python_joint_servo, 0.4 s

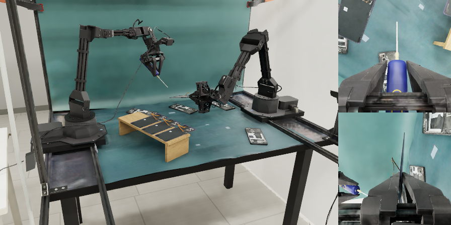R joints 18 24 30 101 -84 53, 89 -85 126, 96 22 -18, -17 -6 -98, 2. L joints 33 14 -11 -20 90 82, 172 79 236, -31 -14 -94, -64 76 9, 27. Camera -1128 477 553, 88 -31 -36, -33 -94 1
right.servo_j([0.306, 0.422, 0.532, 1.765, -1.461, 0.932])
right.gripper.move(0.002)
left.servo_j([0.572, 0.240, -0.188, -0.341, 1.573, 1.435])
left.gripper.move(0.027)

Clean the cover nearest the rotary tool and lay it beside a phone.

right.servo_j([0.246, 0.192, 0.796, 1.814, -1.316, 0.942])
right.gripper.move(0.000)
left.servo_j([0.727, 0.228, -0.229, -0.396, 1.707, 1.492])
left.gripper.move(0.000)
